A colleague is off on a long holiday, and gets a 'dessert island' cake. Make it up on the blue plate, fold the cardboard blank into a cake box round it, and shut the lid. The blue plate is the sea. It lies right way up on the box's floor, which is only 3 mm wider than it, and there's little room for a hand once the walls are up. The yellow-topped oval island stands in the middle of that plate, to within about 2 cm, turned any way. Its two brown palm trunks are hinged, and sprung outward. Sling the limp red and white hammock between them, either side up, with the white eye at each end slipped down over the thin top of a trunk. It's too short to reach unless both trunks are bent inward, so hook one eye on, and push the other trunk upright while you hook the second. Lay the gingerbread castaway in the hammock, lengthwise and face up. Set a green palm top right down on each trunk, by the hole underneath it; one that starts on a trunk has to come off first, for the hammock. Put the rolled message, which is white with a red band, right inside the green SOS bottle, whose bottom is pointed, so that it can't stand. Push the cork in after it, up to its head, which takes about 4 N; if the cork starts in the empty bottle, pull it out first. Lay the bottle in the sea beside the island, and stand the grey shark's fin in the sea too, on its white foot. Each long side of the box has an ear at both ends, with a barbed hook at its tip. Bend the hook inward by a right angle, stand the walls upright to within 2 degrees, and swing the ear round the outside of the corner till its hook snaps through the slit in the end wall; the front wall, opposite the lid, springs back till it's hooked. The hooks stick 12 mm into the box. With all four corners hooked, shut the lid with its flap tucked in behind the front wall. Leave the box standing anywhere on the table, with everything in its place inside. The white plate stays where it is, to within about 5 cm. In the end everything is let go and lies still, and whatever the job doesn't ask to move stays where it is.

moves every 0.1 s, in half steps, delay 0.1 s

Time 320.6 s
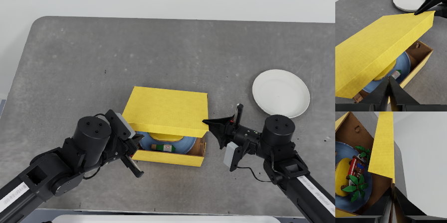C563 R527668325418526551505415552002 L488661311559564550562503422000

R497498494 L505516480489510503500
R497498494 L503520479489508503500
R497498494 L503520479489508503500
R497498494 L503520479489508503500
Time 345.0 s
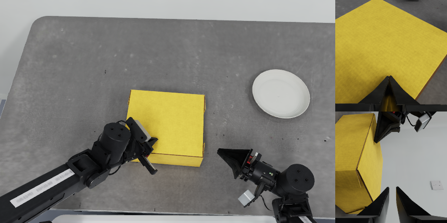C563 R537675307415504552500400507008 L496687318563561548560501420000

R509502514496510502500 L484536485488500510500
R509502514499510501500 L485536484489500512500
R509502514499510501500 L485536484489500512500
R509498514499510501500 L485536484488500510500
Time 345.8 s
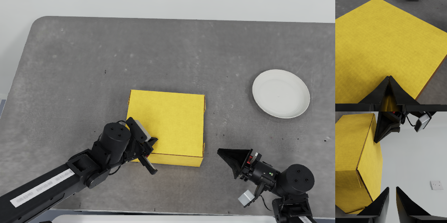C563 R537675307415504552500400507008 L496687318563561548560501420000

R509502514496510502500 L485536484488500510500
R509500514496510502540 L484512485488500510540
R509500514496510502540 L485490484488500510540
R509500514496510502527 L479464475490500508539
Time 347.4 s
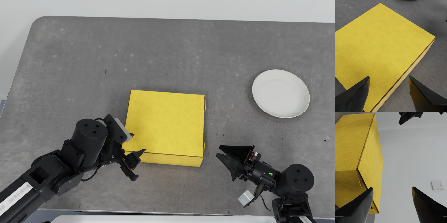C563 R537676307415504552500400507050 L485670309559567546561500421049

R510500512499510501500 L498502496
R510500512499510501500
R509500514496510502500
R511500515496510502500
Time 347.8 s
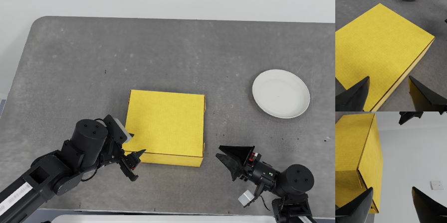C563 R537676307415504552500400507050 L485670309559567545561500420049

R509500514496510502500
R509502514496510502500
R509502514496510502500
R509500514496510502500
R510500512497510503500
R510500512496510502500
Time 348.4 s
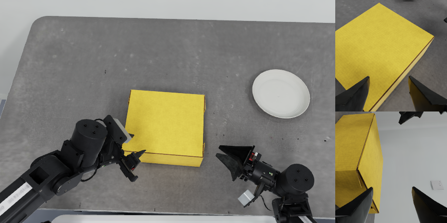C563 R537676307415504552500400507050 L485670309559567545560500420049

R509500514496510502500
R511502515496510502500
R509502514496510502500
R509500514499510501500
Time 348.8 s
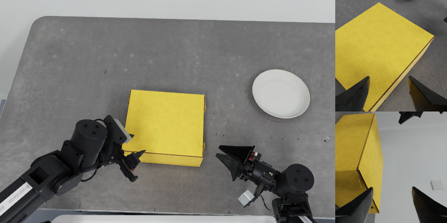C563 R537676307415504552500400507050 L485670309559567545560500420049

R509500514499510501500
R510500512499510501500
R510500512496510502500
R509500514496510502500
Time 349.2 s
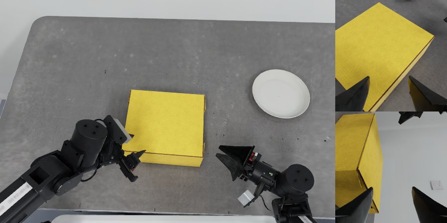C563 R537676307415504552500400507050 L485670309559567545560500420049

R509500514496510502500
R509500514496510502500
R509502514496510502500
R509502514496510502500
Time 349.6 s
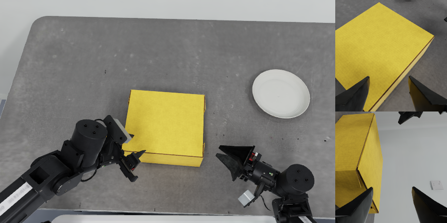C563 R537676307415504552500400507050 L485670309559567545560500420049

R509500514497510500500
R509500514499510501500
R509502514496510502500
R510500512497510503500
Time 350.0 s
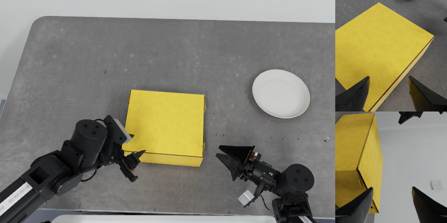C563 R537676307415504552500400507050 L485670309559567545560500420049

R510500512496510502500
R509500514496510502500
R511502515496510502500
R509502514496510502500
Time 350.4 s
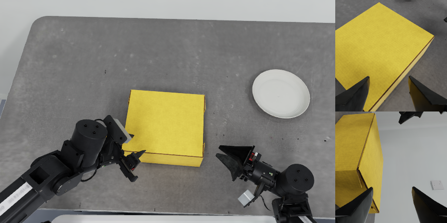C563 R537676307415504553500400507050 L485670309559567545560500420049

done
